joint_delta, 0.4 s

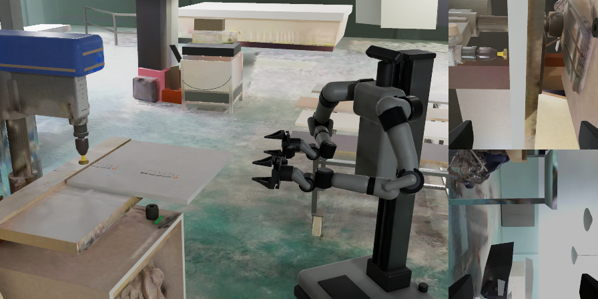R joints 4 53 -62 -144 -99 89 -14, 424 -197 6, 92 -40 0, 0 -1 100, 60. L joints -5 39 -30 -121 -60 5 -3, 579 35 2, 84 -54 0, -1 -1 -100, 59. Torso joints 480. Base. Camera 1309 1618 718, -34 -88 -34, -93 36 0

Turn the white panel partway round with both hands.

R500500500500500500500501 L500500500500500500500501 B513516497
